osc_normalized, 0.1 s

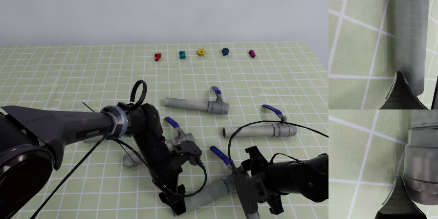R 220 -158 24, 37 21 -90, 86 29 42, 43. L 164 16 38, -52 -33 -79, -78 -20 60, 39. Camera 32 38 551, 62 0 -78, -2 -100 -2

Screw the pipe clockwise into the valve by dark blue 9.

[0.000, 0.000, 0.000, 0.000, 0.000, 0.000, 0.39, 0.000, 0.000, 0.000, 0.005, -0.001, 0.001, 0.23]
